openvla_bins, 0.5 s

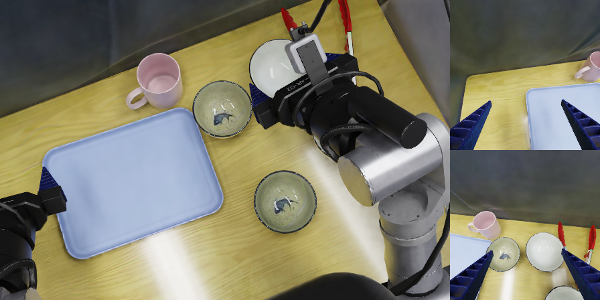R 88 -125 840, -43 -51 74, 85 -51 14, 103. L -325 46 805, -22 -59 77, 96 -25 8, 103. Camera 1014, 0 -25 -97

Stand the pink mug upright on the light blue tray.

98 129 146 109 140 153 221 128 128 128 128 128 128 255
